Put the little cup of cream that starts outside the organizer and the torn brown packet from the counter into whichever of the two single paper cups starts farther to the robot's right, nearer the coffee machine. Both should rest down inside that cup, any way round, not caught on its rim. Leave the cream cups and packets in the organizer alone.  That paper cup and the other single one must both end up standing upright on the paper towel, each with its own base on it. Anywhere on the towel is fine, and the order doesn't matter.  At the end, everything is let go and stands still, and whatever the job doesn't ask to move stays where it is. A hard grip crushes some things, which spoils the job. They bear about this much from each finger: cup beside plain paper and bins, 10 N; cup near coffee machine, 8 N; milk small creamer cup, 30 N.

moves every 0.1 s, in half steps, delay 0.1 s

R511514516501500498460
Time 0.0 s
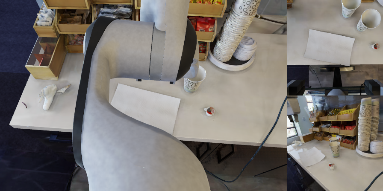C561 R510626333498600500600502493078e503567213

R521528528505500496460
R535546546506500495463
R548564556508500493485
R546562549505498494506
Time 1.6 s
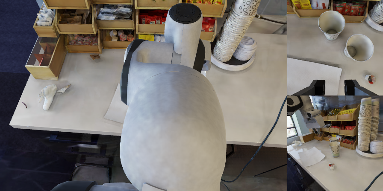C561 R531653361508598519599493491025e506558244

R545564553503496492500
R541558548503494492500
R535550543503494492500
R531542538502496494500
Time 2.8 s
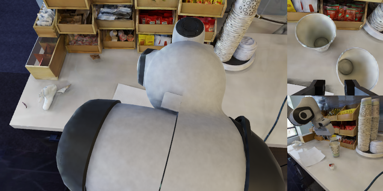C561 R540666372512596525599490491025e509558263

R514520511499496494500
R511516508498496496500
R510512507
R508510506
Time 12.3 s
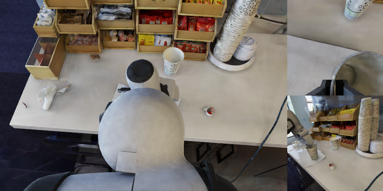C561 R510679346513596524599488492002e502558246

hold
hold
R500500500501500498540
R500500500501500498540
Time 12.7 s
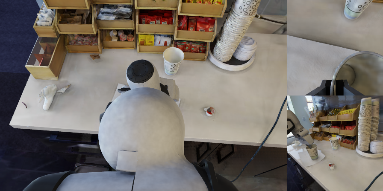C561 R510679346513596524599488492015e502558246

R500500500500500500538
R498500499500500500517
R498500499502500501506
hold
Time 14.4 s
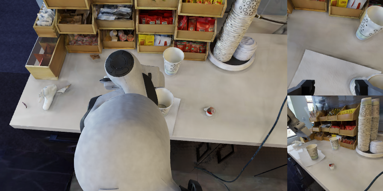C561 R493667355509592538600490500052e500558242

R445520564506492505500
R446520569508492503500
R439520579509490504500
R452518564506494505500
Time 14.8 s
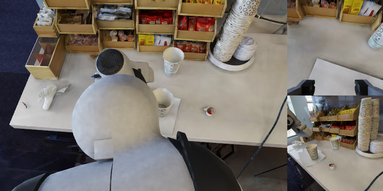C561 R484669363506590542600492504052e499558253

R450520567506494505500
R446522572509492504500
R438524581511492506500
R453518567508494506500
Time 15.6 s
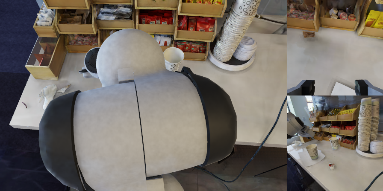C561 R469675377498586551599495512052e503561276

R450524577508494506500
R448528581510494503500
R444530585512494501500
R438534591513494502500
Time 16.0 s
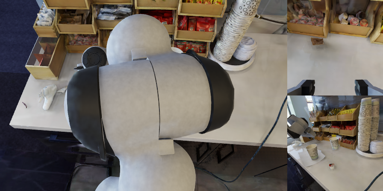C561 R461679384492584554599498516052e506566287

R439534592513494502500
R448532583513494502500
R456530579512496501500
R463526570512496501500
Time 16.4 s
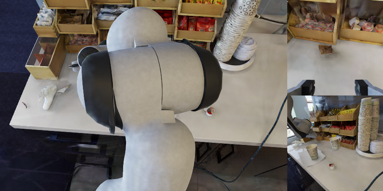C561 R453683393488581557598500520052e506572298

R468520563510498500500
R473516557510498500500
R481508548508500499500
R485508544508500499500
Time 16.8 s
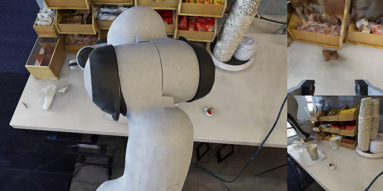C561 R449686397485580559597501522052e506576304

R487506538508500499500
R487508538510500497500
R485508536510500497500
R484508538510500497500
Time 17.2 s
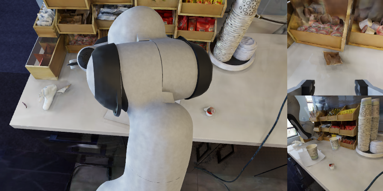C561 R448688399484579560597502523052e506578306

R484506535507500498500
R488504533507500498500
R491500528507500498500
R495498526507500498500
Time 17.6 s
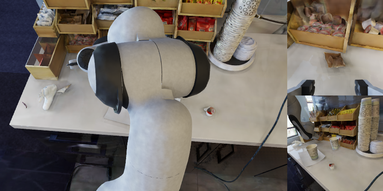C561 R447689401484578560597502524052e506580308

R495496524507502498500
R495494524507502498500
R494494521505502496500
R495496514
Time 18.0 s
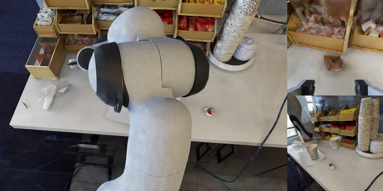C561 R446689403485577562597501524052e506581309

R497500508
hold
R503502500
R504502498
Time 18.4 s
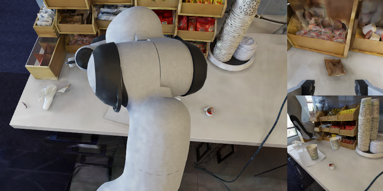C561 R445689404485577562597500523052e506581309

R504500498
R504500498
R504500498
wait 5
R496510515500494500500
R493522532500490500500
R493522532499490502500
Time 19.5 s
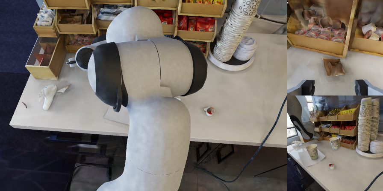C561 R446689405485577562597498524052e506582310

R489532539498490503500
R484534538498490503500
R483534537499492504500
R481532536499492504500
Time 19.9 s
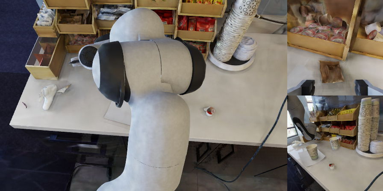C561 R446693409484577561596498528052e506586314

R483522527499494504500
R485518524499494504500
R487516520
R487514520
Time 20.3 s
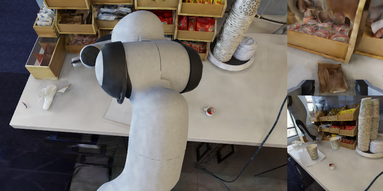C561 R445697411483577561596498529052e506590317

R487516520
R487516520
R488514519
R490510517
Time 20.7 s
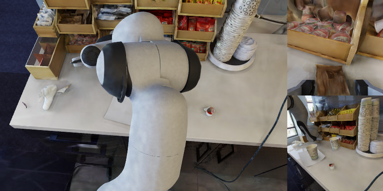C561 R444699413482577561596499529052e506592318

R490506513
R492504511
R491502508
R492500507
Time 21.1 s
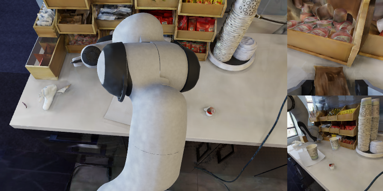C561 R444699414482577561595499530052e506593319

R494500505
R496502505
hold
hold
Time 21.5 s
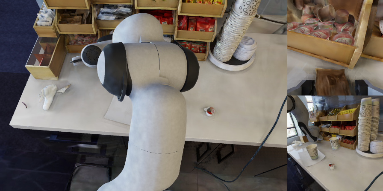C561 R443699415481577561595500530052e506594320

hold
hold
hold
hold
R501498498501500498468
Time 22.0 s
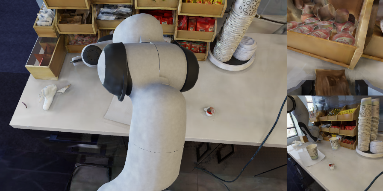C561 R443700415480577560595500531052e506594320

R501498498501500498468
R501498498501500498480
R501498498501500498492
R501498498501500498492
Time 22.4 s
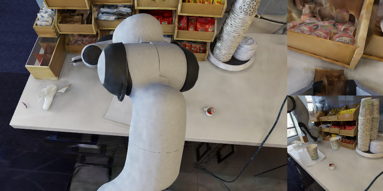C561 R443700415480577560595500531029e506594320

R501498498501500498492
R504482488
R510464477
R513444462
R517430450
R517440453
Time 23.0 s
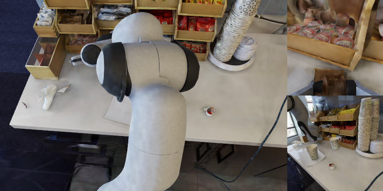C561 R443695413480577561595499532028e506591318

R519458462
R515478469
R513492475496504502490
R511498478495504504490
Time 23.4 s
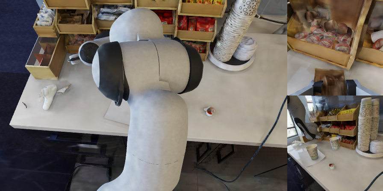C561 R444691411481576562595498532028e506586314

R509496484498504503490
R504494491
R500492497
R497494500
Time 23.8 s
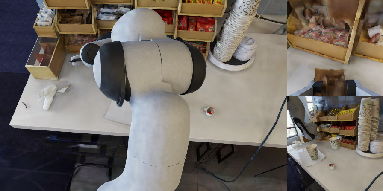C561 R446690408481577561595500530028e507585313

hold
hold
hold
R500504503
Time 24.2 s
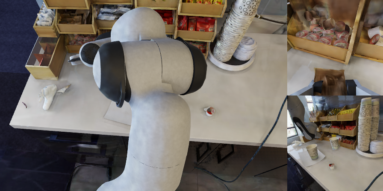C561 R445690408480577561595500530028e507585313

R500504503
R500504503
R500502503
R500502503
R499502504
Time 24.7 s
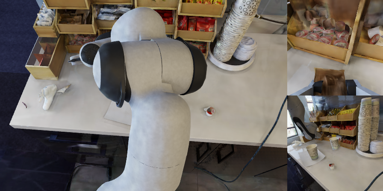C561 R445690408481577561595500530028e507585313

hold
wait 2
R513482490494498498490
R528462476488494496490
R549450457484492495490
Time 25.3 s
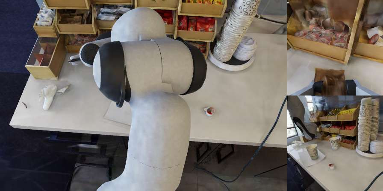C561 R446689408481578560595500530028e507583311

R567442440482490494490
R574442430483490492490
R580446422484488491490
R580452415483488490490
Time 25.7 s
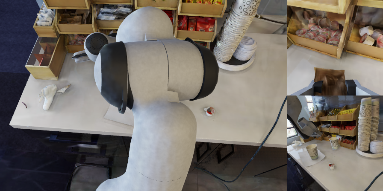C561 R454682403480583552594501533028e511577304

R583456412483488490490
R565472429486490489490
R567476430486490489490
R568478429484490488490
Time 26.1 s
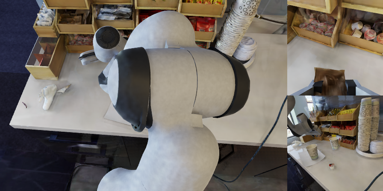C561 R463676394480587545593502537028e519570293

R575474426484490488490
R564482441488492489490
R568486439487492488490
R569488434484492488490
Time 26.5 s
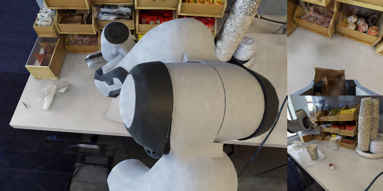C561 R471672387482591538591501541028e524566282

R575482429484490488490
R559488447489492492490
R561490445488492493490
R557490440484490495490
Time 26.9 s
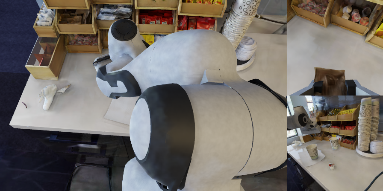C561 R481668379487594532590498543027e528564272

R563482432481488496490
R548484449487488500490
R551482445489488502490
R555482439487486500490
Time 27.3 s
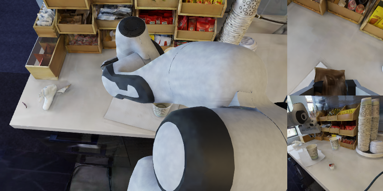C561 R489666372490596525589497545027e535565264

R563480429484486498504
R546484445487488500500
R546484442487486500500
R549486437487486498490
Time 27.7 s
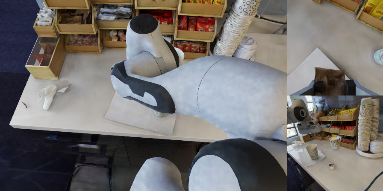C561 R498663365493598517588498548027e544567255

R556486432485484496490
R562486427485484496504
R561488428487484498500
R549490437488486499500
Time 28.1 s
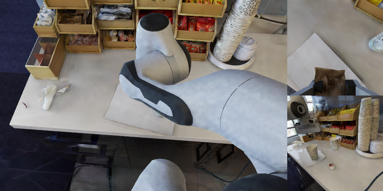C561 R509661356497600509586497551027e549571246

R540496443490486500500
R531500451490486500500
R524502458491488498500
R519504464493488500500
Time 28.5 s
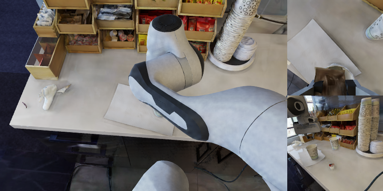C561 R516660350499600504585498553027e553574239

R510504473494490501500
R506510475494490501500
R505512476494490501500
R507516478494490501500
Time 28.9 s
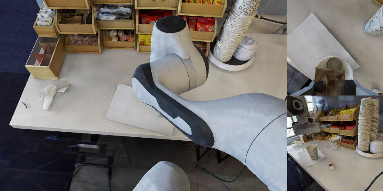C561 R518660347501600502584498554027e553575236

R507516478494490501500
R507516478496488502500
R504514481496490502500
R499512484498490503500
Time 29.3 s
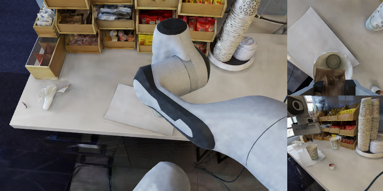C561 R520661345502600501583498555027e553575235

R497510488498492503500
R496510489498492503500
R496508489498492503500
R496508489498492503500
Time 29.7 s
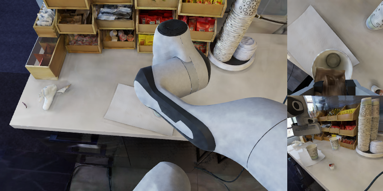C561 R520661345502600501583498556027e553575235

R496508492498492503500
R496504495499496504500
R497502498
hold
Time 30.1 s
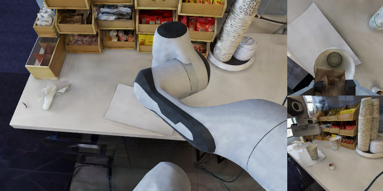C561 R520662344502600500581499558027e554576234

hold
hold
hold
hold
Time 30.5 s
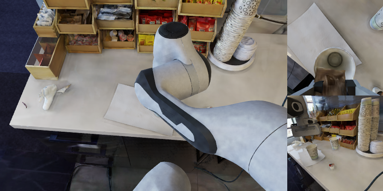C561 R520662344501600500581499558027e554576234

R495520504
R492538507
R491538508
R493542510
R497542510
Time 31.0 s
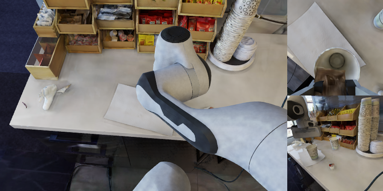C561 R519666343497600500582503558027e554576235

R502542511500498493500
R503540512502498491500
R504534511502498491500
R504530511502498491500
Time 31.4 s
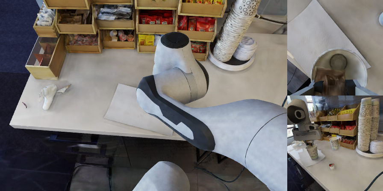C561 R518671343497600499582503558027e554575238

R504528511502498491500
R504526511502498491500
R504526511502498491500
R504522511502498491500
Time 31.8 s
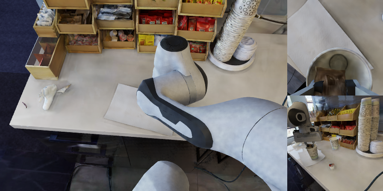C561 R519674343497600499581504558027e553574240

R504516511503500492500
R503510510503500492500
R503508510503500492500
R503506510503498492500
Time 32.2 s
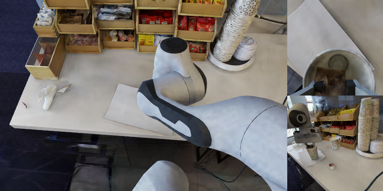C561 R519675343497600499582504558026e553574241

R503506510503498492500
R501506508502500491500
R501506506502502494500
R500504503
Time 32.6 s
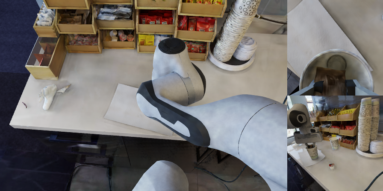C561 R519676344500600500581500559026e552573242

R500500503
hold
hold
hold
